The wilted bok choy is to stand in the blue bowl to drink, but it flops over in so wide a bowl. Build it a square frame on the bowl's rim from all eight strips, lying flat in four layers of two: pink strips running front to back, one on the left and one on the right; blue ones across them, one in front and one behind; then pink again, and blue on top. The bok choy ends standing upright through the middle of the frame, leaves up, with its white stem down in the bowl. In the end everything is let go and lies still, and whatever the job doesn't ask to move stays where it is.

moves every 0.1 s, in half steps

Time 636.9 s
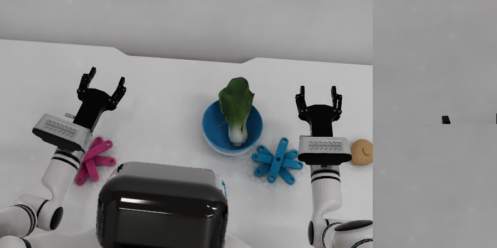C562 R573726389507503600599490494062e564676286 L454721394530501595595511470063e417675288

R483500494494502501500 L489510485492506505500
R467500489490502499500 L475520468483510510500
R458492486482504502500 L456526460477514516500
R458496480476506500500 L456528456474518519500
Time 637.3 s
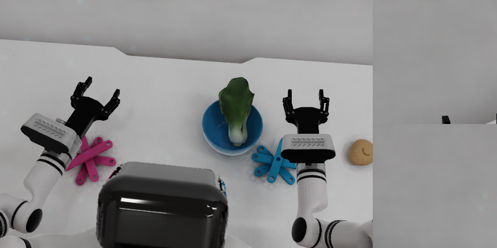C562 R564727387509513599599488493062e576671287 L450725388538515591591513460063e403671283

R446500479472506505500 L458526458472518521494
R450502479470508503500 L460524462472518521494
R444502479470506503500 L464522463472518519492
R444500481470506503500 L462520465472518519495
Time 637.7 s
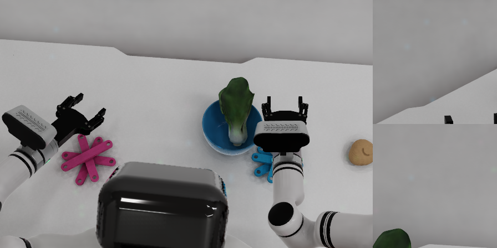C562 R552728382513535593599486492062e580668289 L444731379546539580582514445055e387658283

R444500481470506503500 L467518467474520521493
R442500482470506503500 L467518469474520521495
R440502482470506501500 L467518469474520521493
R436504482470506501500 L467514471474520523495
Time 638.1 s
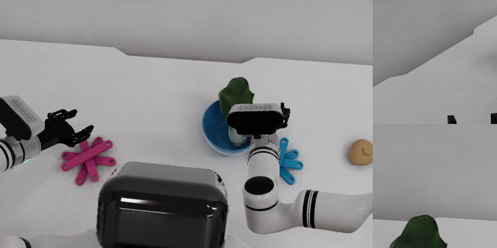C562 R542728378518555582598483490062e575666295 L438736371550561562572511432047e380643293

R432510480470506503500 L465514471474520523492
R432514479470506503500 L467514473476522520494
R438520480474504501500 L468512477480520518494
R448522485480502500500 L474508484485516515500
